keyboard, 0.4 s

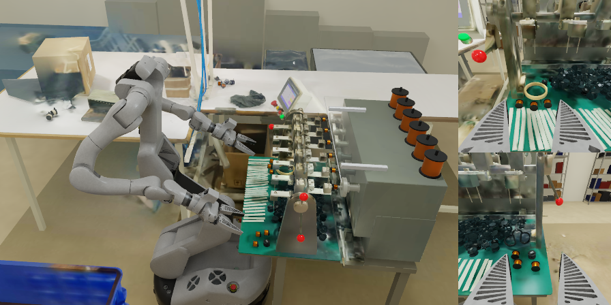R 48 1212 1240, 89 45 -9, -10 -1 -100, 97. L 129 1212 1814, 88 46 -9, -10 0 -99, 97. Camera 1341, 0 56 83, 100 0 0

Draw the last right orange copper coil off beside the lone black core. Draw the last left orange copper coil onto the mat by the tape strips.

R> a3 r3 s1 z5 L> a4 r2 w2 z5
